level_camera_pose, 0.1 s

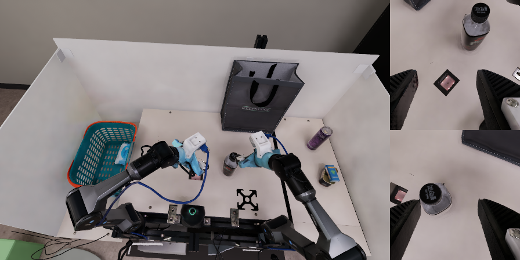R 235 746 390, -21 80 56, 94 0 35, 69. L 29 736 368, 47 80 36, 60 0 -80, 69. Camera 1113, 2 83 56, 100 -2 0
R559687348479580556594500535069 L507684342547580536560500420069

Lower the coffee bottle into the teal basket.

R577681344493575566599500510070 L525686345548583530553500415069
